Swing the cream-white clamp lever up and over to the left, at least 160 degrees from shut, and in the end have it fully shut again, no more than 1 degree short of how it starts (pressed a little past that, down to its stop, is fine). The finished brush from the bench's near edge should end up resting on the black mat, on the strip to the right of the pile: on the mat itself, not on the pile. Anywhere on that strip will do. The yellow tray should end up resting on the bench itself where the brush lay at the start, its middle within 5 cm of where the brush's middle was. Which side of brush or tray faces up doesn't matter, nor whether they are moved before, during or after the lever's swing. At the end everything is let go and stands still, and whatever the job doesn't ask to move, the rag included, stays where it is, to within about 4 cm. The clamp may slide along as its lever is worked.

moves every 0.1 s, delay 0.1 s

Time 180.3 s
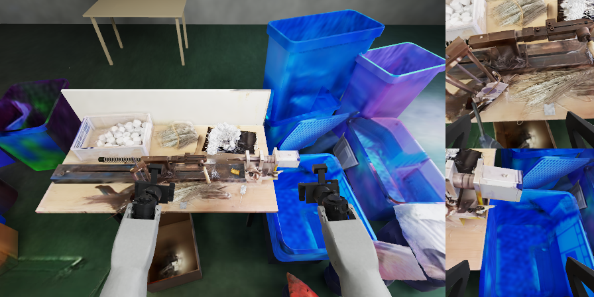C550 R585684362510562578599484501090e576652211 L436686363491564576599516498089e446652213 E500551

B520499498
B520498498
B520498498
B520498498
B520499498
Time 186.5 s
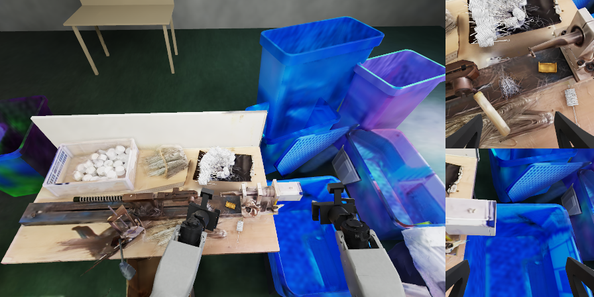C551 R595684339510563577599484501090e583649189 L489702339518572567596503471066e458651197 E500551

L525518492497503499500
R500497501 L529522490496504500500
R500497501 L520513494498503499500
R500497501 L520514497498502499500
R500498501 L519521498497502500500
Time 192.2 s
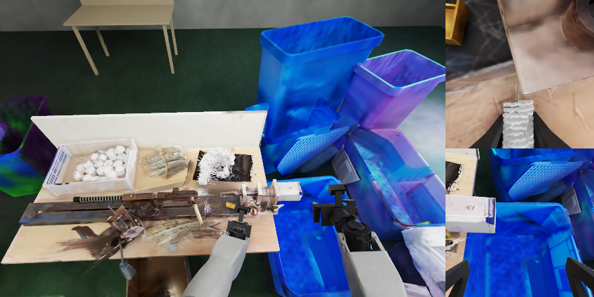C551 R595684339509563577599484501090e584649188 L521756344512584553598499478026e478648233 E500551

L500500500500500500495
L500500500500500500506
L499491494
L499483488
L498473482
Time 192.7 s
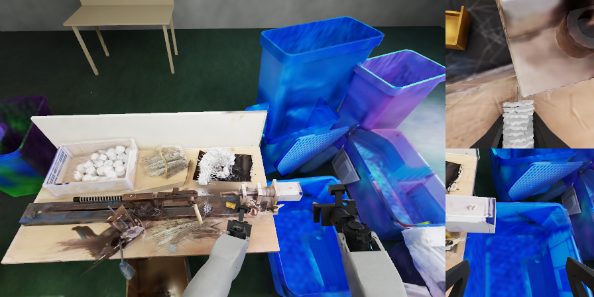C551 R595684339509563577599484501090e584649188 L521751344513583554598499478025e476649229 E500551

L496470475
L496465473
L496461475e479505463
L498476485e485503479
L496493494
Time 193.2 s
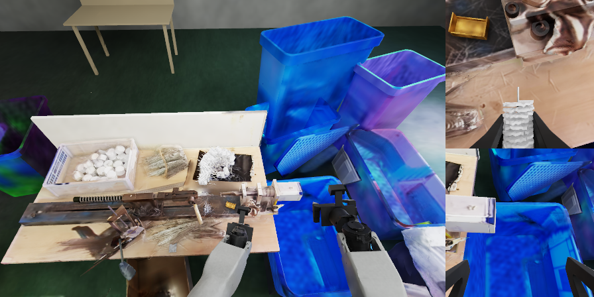C551 R595684339509563577599484501090e584649188 L520735333513583554598499478025e469652213 E500551

L498502499
hold
hold
L497478499502500500500
L494456498504499499500
L493442504506499498500
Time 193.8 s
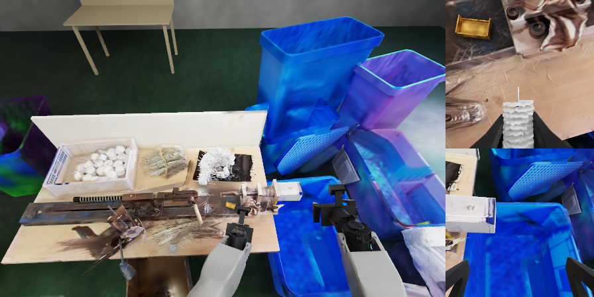C551 R595684339509563577599484501090e584649188 L519726333513582556598499479025e466652211 E500551

L490448505504500499500
L489459521
L489468537
L493477546
L495483547501499500500
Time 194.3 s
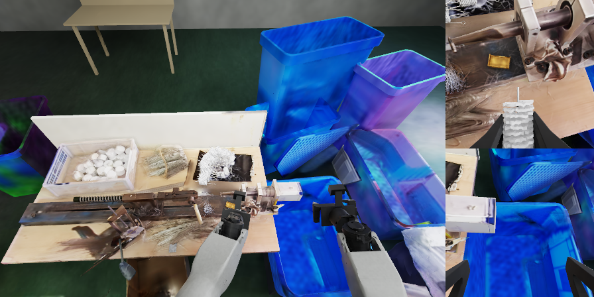C551 R595684339509563577599484501090e584649188 L513708344513580559598500479025e463652213 E500551

L497492540e497496541
L500494537498500500500e496495541
L498494538
L494494540498500501500
L494492541
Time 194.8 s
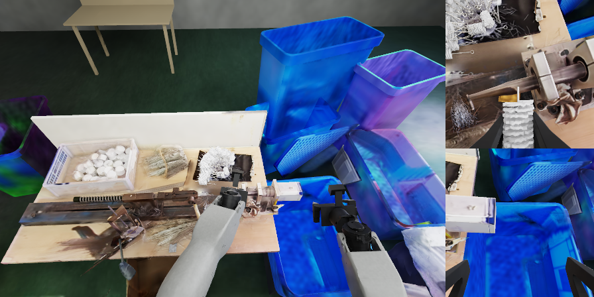C551 R595684339509563577599484501090e584649188 L512706362512582556598500479025e464649232 E500551

L497492540498500501500
L500492539497500500500
L500492540496500500500e501483546
L501491540497500500500e500480547
L497489542497500502500
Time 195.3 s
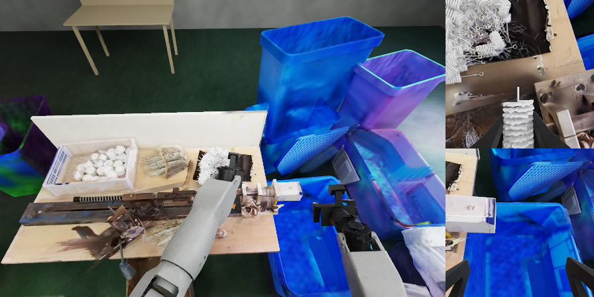C551 R595684339509563577599484501090e583649188 L512704380513585551598498479025e466642252 E500551

L494490542497499502500
L496490541496499501500
L500491536496500500500e506471544
L503491525e501478531
L499491522499500501500
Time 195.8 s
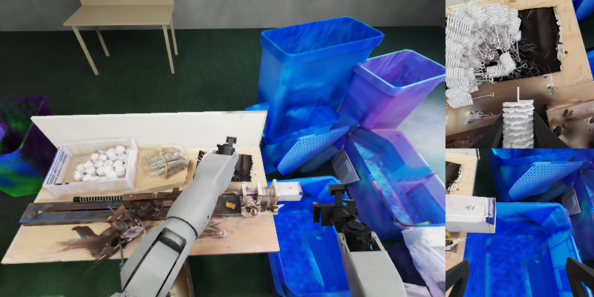C551 R595684339509563577599484501090e583649188 L509701397510589545598499480025e468631272 E500551

L497496519
L497499517498500501500
L500496516498500500500
L503496513
L504493512
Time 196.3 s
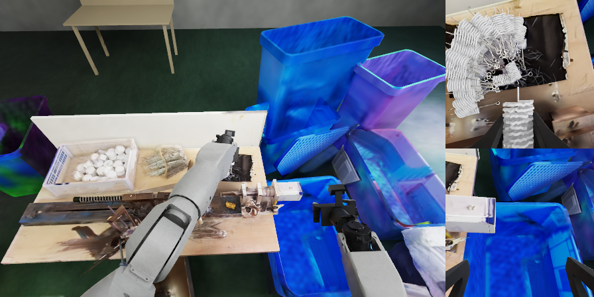C551 R595684339509563577599484501090e583649188 L506701404509590542598500481025e470623281 E500551

L503496509e500487513
L501498508499500500500e500486514
L497498509
L495495512
L500495508
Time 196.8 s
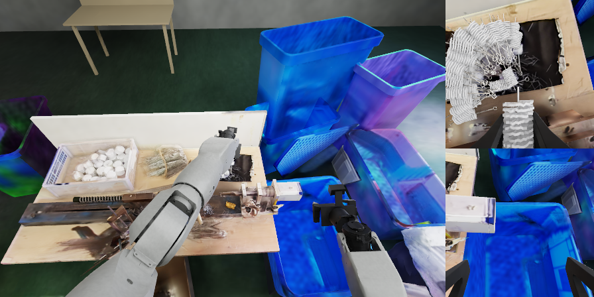C551 R595684339509563577599484501090e583649188 L507700408509590542598499481025e472618286 E500551

L501498503
L504499500
L504500499
L502501499
L502501499
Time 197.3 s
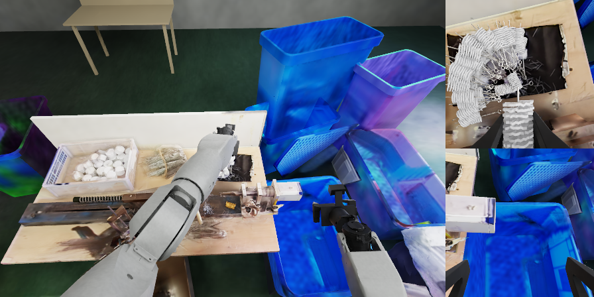C551 R595684339509563577599484501090e583649188 L506699409509590542598500481025e472616288 E500551

L502500500
hold
L502500500
L502500500
L503500500
L502500500
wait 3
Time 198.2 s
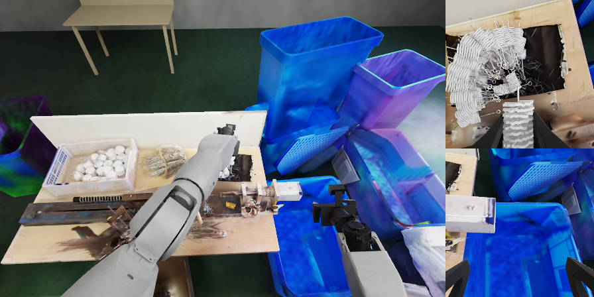C551 R595684339509563577599484501090e583649188 L507699409509590542598499481025e472616288 E500551

L512487505501507499500
L524474510503513499500
L527465514505515499500
L527458519506515498500
L527459518505515498500
L522463518505515499500
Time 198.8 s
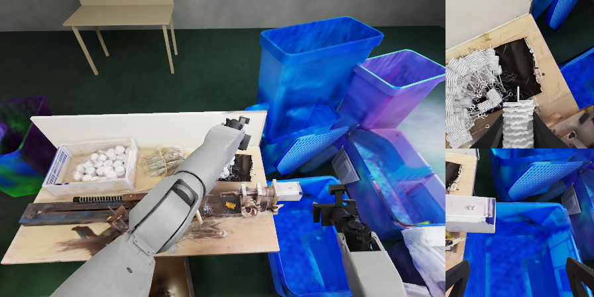C551 R595684339509563577599484501090e584649188 L523686413524587543589497455025e472612291 E500551

L523464517506515499500
L523465516506515499500
L514477511503508499500
L501489507
L500497502
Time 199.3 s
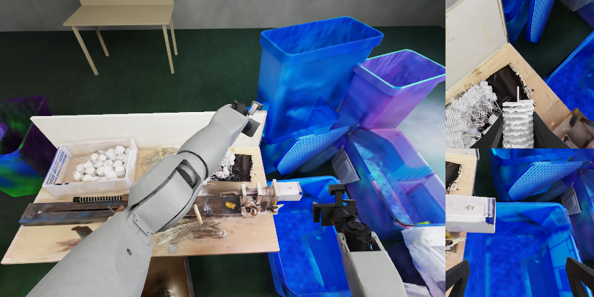C551 R595684339509563577599484501090e584649188 L532672419534583544579500439025e472604297 E500551

L499504498
L499504498
L498503499
L498502499
hold
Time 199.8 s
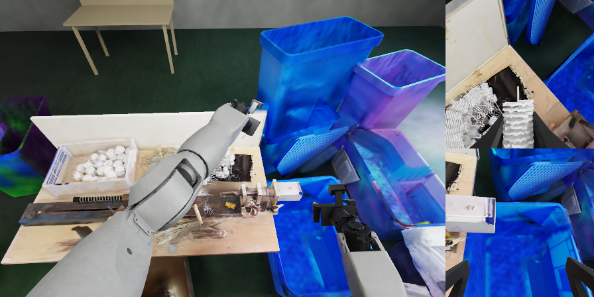C551 R595684339509563577599484501090e584649188 L531673419534583543579499439025e473604297 E500551

hold
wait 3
R500507500e500507500 L500507500e500507500
R500514500e500514500 L500514500e500514500
R500520500e500520500 L500520500e500520500
R500523500e500523500 L500523500e500523500
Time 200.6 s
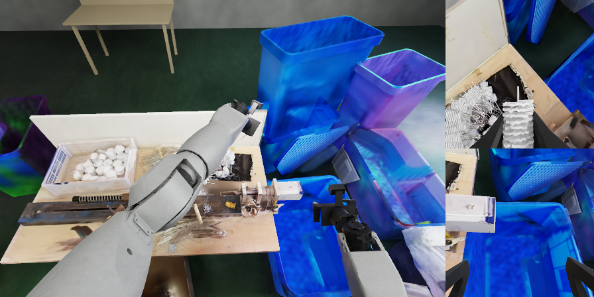C551 R595685339509562578599484501090e584651188 L531675419534584543579499439025e473606297 E500551

R500524500e500523500 L500523500e500523500
R500524500e500523500 L500523500e499523500
R500523500e500523500 L500523500e500523500
R500523500e500523500 L500522500e500523500
R500524500e500523500 L500522500e500523500
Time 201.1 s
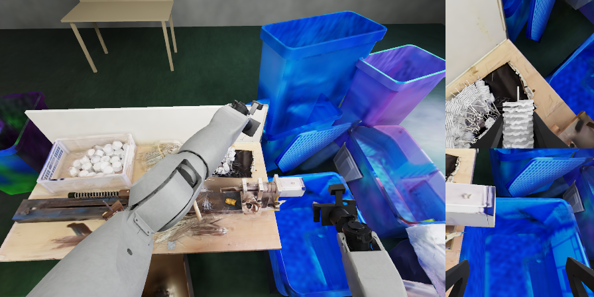C550 R594686340509562578599484501090e583651190 L531676420534584543579500439025e472606298 E500551

R500523500e500523500 L500523500e500523500
R500523500e500523500 L501523500e500523500
R500523500e500523500 L500523501e500523500
R500524500e500523500 L500522501e500523500
R500524500e500523500 L501522501e500523500
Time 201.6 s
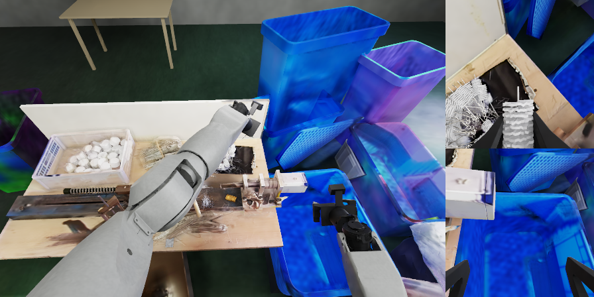C550 R595688341509562578599484501090e584653190 L532678420534584543579500439025e473608299 E500551

R500523500e500523500 L501522500e499523500
R500523500e500523500 L500521501e499523500
R500523500e500523500 L500522501e500523500
R500524500e500523500 L500523500e500523500
R500523500e500523500 L500523500e500523500
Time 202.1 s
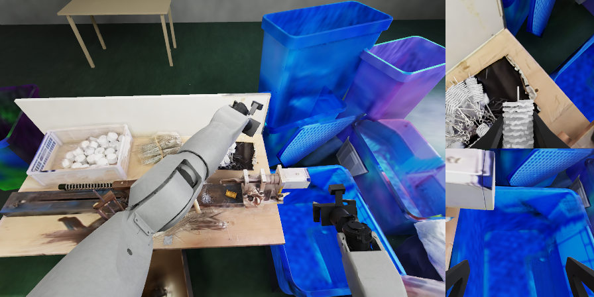C551 R598688339509562578599484501090e587653189 L535678419534584543579499439025e476608297 E500551

R500523500e500523500 L500522501e500523500
R500523500e500523500 L500522501e500523500
R500523500e500523500 L500522501e500523500
R500523500e500522500 L500522500e500523500
R500523500e500522500 L500522501e500523500
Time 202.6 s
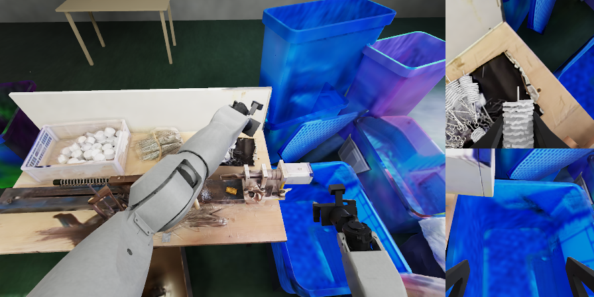C551 R594689338509562578599484501090e583655187 L530679417533584543579500439025e472610296 E500551

R500523500e500523500 L500522501e499522500
R500524500e500523500 L501522501e499523500
R500524500e500523500 L500521501e499523500
R500523500e500522500 L500522501e500523499
R500523500e500522500 L500522500e500523500
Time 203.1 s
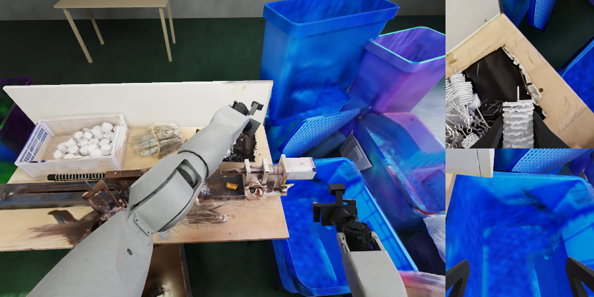C551 R594687340509562578599484501090e582653190 L531678420534584543579499439025e471608299 E500551

R500523500e500522500 L501522500e500523500
R500523500e500523500 L500522501e499523500
R499524500e499523500 L500522501e500523500
R500524500e499523500 L500522501e500523500
R500523500e500522500 L501522500e500523500
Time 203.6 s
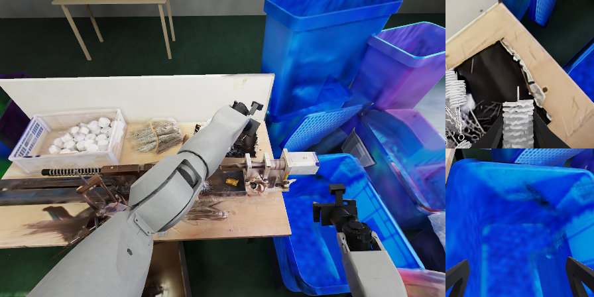C551 R596688339510562578599484501090e584653188 L533678419534584543579500439025e474608298 E500551

R500523500e500523500 L501521501e499523500
R500524500e499523500 L500522501e500523500
R500524500e499523500 L499522501e500523500
R500524499e499522500 L500523500e500523500
R500523500e499522500 L500522501e499523500
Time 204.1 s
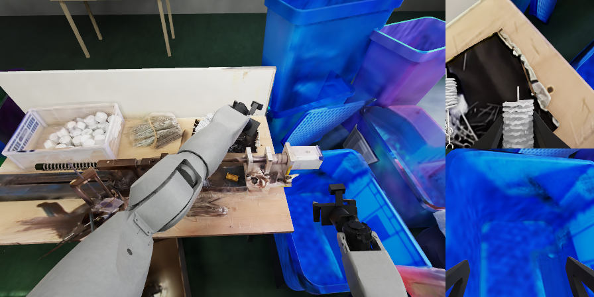C550 R597685340509562578599484501090e586651189 L534676419534584543579500439025e475606298 E500551

R499524500e500523500 L500522501e499523500
R499524499e499523500 L501522501e499523500
R500524499e500522500 L501522500e500523500
R500524499e500522500 L500522501e500523499
R500518500e499516500 L500516501e500517500
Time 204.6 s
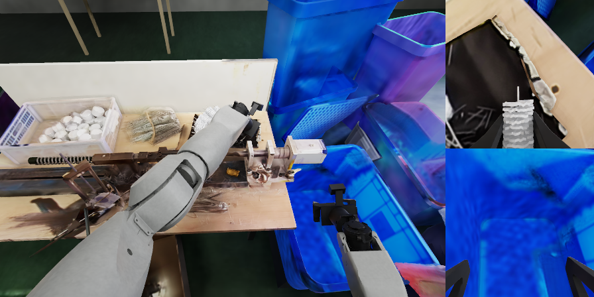C550 R593686341509562578599484501090e582651190 L530677420534584543579500439025e471606299 E500551

R499512500e499511500 L500509501e499511500
R499507499e499506500 L500505500e499507500
R499505500e500505500 L501503501e499506500
R500505500e500506500 L500503501e499506500
R500506499e500506500 L500504501e499506500
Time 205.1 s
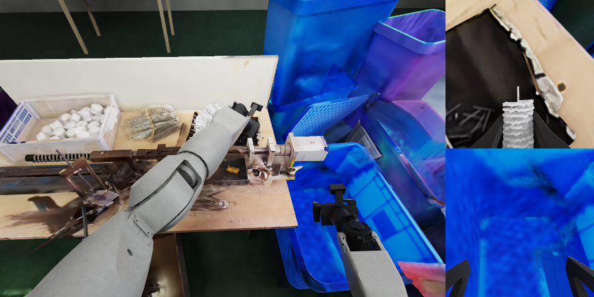C550 R593682342509562578599484501090e582648191 L529674421533584543579500439025e471603300 E500551

R500506499e499505500 L500504501e499505500
R499506500e499505500 L501503501e499505500
R499506500e500506500 L501503501e499506500
R499506500e500506500 L501503501e499506500
R500506499e499505500 L501503501e499506500
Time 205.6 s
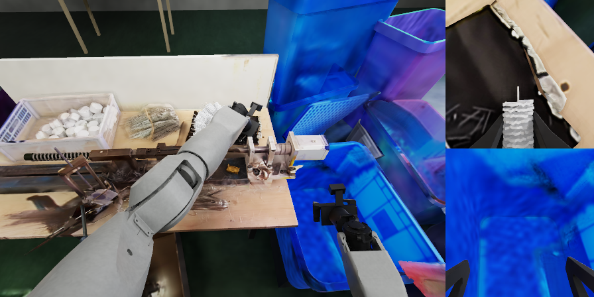C550 R593682342509562578599484501090e582647191 L529673421533584543579500439025e471603300 E500551

R500505499e499506500 L500503501e499506500
R499506499e499506500 L500504501e499506500
R499506500e500505500 L501504500e499505500
R500505500e500504500 L500502501e499504500
R500504500e499504500 Le498504500
R500503500e500504499 Le498504500
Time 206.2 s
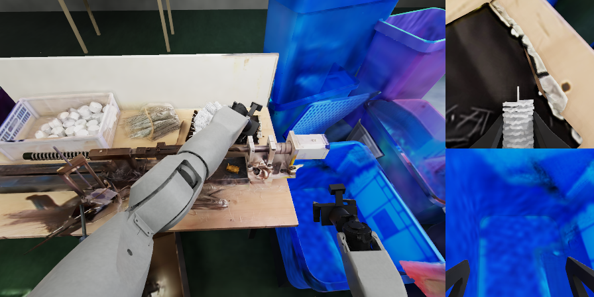C550 R590688342509562578599484501090e578653191 L526679421533584543579500439025e467608300 E500551

R499503500e500504499 Le499504500
R499503500e500504500 Le498504500
R500503500
R500502500
R500502500
R500502500
R500502500
R499503500
R500502500
R500502499
R500502499
R500502500
R500502500
R499502500
R500502499
R500502499 L501503500
R500502500 L501504500
R500502500 L501504500500500500516
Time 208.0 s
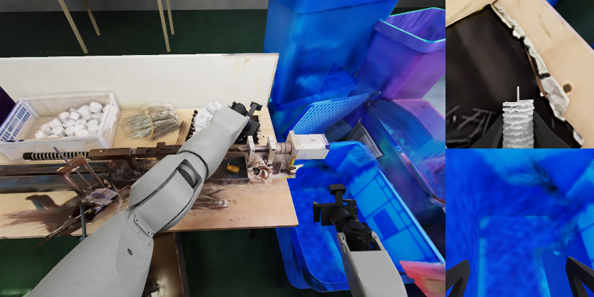C550 R590688342509562578599484501090e578653191 L526679421533584543580500439025e468608300 E500551

L501502500500500500516
R500502499 L501502499500501500510
R500502499 L500502499
R500502500 L499502500
L499502500
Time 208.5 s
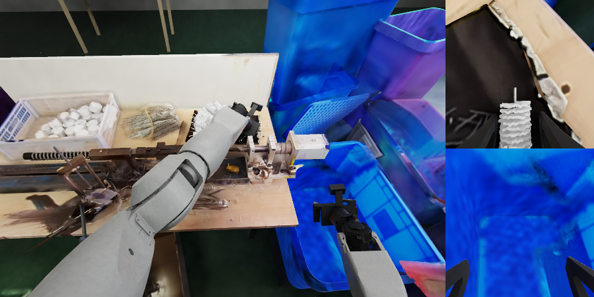C550 R590688342509562578599484501090e578653191 L526679421534584543579499439040e468608300 E500551

R500502500
R500502500 L502488503504500497500
R500502499 L505474506507500495500
R500502500 L503460505510498493500
R500502500 L497456503512496492500
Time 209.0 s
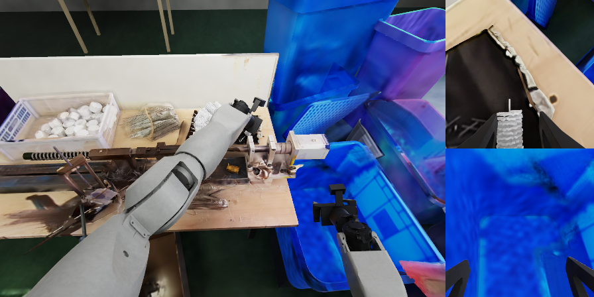C550 R590688342509562578599484501090e578653191 L529667424538577551579501439040e463611298 E500551

R500502499 L494455496512494491500
L492457493512493492500
R499502500 L492458485512493492500
L492456480513492492500
L493471471509494494506
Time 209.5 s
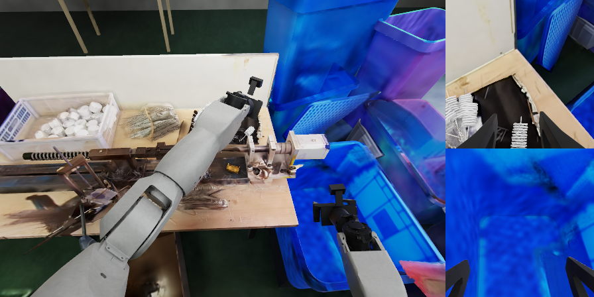C550 R590688342509562578599484501090e578653191 L526640422540556573587501451040e450623289 E500551

L491486466505496496506e478526472
L489491465504496497500e478523473
L485498465502496499505
R500502499 L487503462501497500500
L488504461500498500500
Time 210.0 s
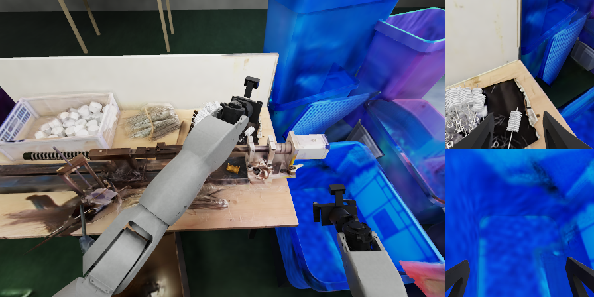C550 R590688342509562578599484501090e578653191 L521632406537547580591500458048e442633276 E500551

L493506474
L492506475500498500500e483509484
L488503471501497500500e479510481
L484498465502498500500
L491506475
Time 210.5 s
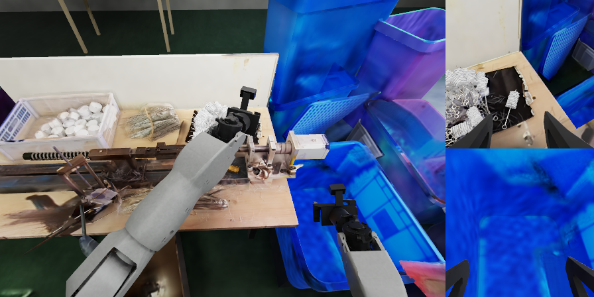C550 R590688342509562578599484501090e578653191 L517630392535545582592499461048e435639266 E500551

L492509474499498501507
L489505469499497501507e482508480
L491498462501498499500e477507477
L490503477
R500502500 L490506476500498501500
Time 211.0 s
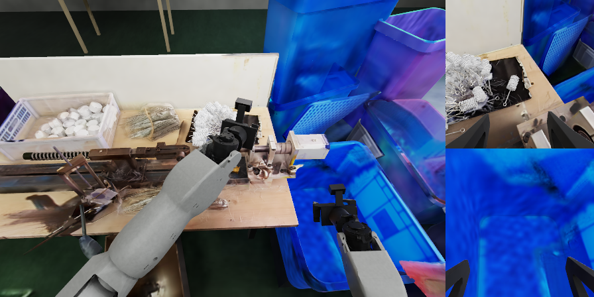C550 R590688342509562578599484501090e578653191 L512630378532545583594499465054e428642256 E500551

R500502500 L489504470500497501500
L491500461501498500500e478505476
L494506474e477499488
L488508477500499501507
L485507473501497501507
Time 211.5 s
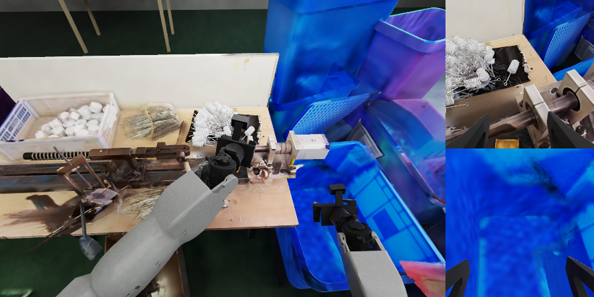C550 R590688342509562578599484501090e578653191 L509632366529545584595500468057e421644246 E500551

L486505464501497499500
L490524466499498500500
L489535474
L489537480500498501500
L490538490
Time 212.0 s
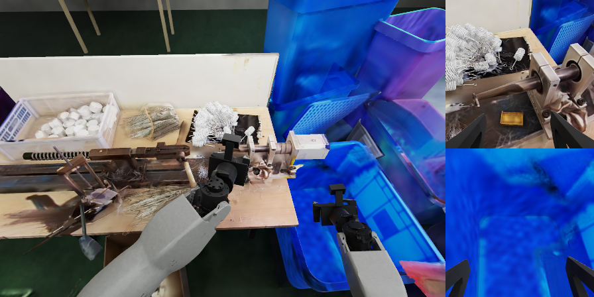C550 R590688342509562578599484501090e578653191 L503638353525542587596499473061e415645234 E500551

L493542497
L494544500
L494527500
L496526503
L498529505
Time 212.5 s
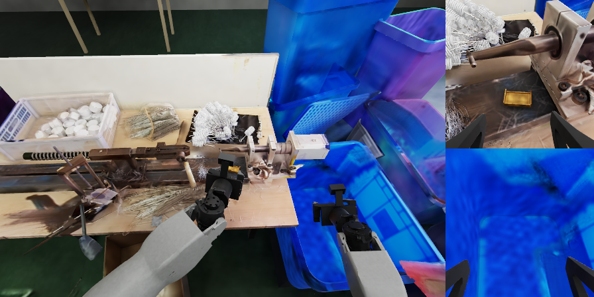C550 R590688342509562578599484501090e578653191 L501653353525542587596499473061e412645229 E500551

L497533505
L497525504e506505495
L500516507e508506499
L504514507
L504510509
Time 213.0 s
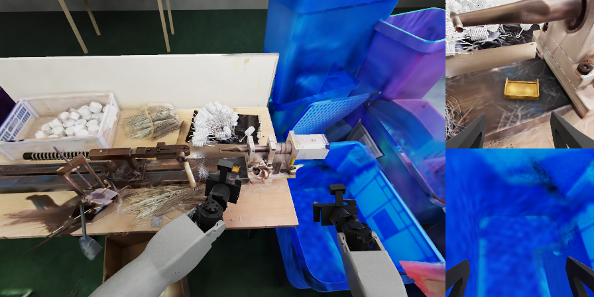C550 R590688342509562578599484501090e578653191 L501665356524544586596499473061e414646229 E500551

L502506509
L502504508
L502505507
L502506506
L503506506
